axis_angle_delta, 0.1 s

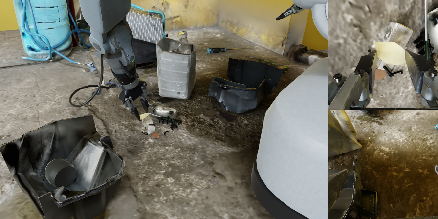R 260 -460 287, 79 13 -60, 15 -99 -2, 101. L 427 149 57, -4 -33 -94, -7 -94 33, 34. Camera -142 735 527, 55 -68 -48, -77 -64 0

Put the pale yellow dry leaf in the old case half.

right position: 0.0 0.0 0.0
left position: -0.6 3.1 4.0; rotation: 0.57 0.00 0.82 1.2; gripper: 3.1
